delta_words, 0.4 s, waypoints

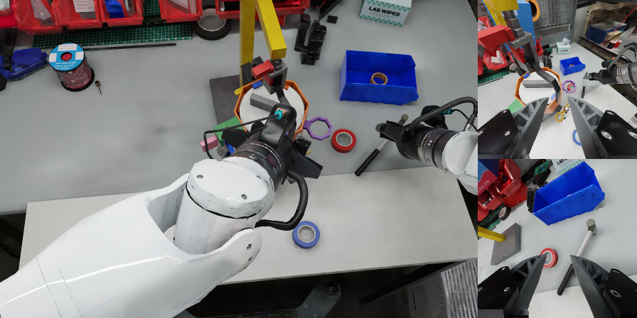R 327 802 460, -28 74 61, 87 46 -16, 37. L 79 590 333, 32 64 70, 91 1 -42, 30. Camera 899, 0 90 44, 100 0 0

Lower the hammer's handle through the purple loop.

R right 33 down 8 away 9 tipnear 6 cw 11 tipleft 2 open 1 L down 1 tipaway 0 close 1
